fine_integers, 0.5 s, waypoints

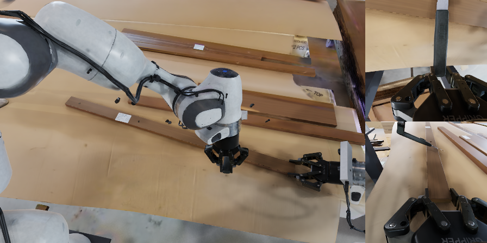R 421 -330 22, 14 89 -44, 99 -16 0, 49. L 344 -93 91, -29 -17 -94, 0 -98 17, 28. Camera 6 -20 812, 56 12 -82, 20 -98 -1
42064,-33012,2248,-16817,-14300,-10429,4858,34432,-9297,9113,29356,-356,-4373,2750

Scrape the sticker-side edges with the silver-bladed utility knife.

42071,-33010,2277,-16807,-14305,-10443,870,34742,210,9635,30386,-192,-5411,4
